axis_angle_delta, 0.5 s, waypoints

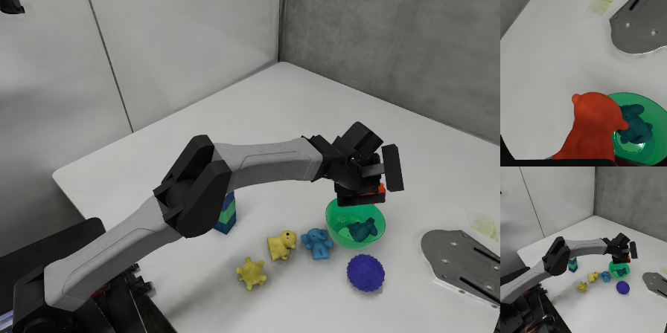R 641 -195 157, 69 -23 -69, -66 -59 -46, 57. Camera 93 -361 718, 53 50 -69, 68 -73 0

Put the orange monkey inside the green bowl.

position: 0.1 0.9 -2.8; rotation: -0.02 0.70 0.72 2.4; gripper: 1.6
